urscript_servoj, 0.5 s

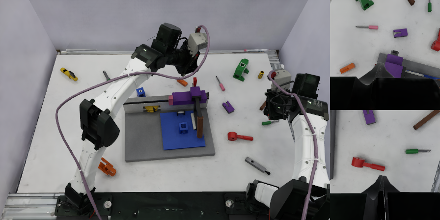R joints -17 68 65 -51 -19 -23, 280 -353 203, 63 14 -76, 20 -98 -1, 0. L joints -37 129 136 -41 29 18, 432 -107 259, 29 -82 -49, -94 -33 0, 0. Camera -168 9 954, 52 0 -86, -1 -100 0
servoj([-0.3045, 1.1785, 1.1333, -0.8967, -0.3323, -0.4031]) # right
rq_move(255) # right
servoj([-0.6514, 2.2601, 2.3770, -0.7156, 0.5114, 0.3190]) # left
rq_move(255) # left

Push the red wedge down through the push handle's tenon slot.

servoj([-0.6545, 2.2722, 2.2822, -0.6294, 0.4969, 0.3291]) # left
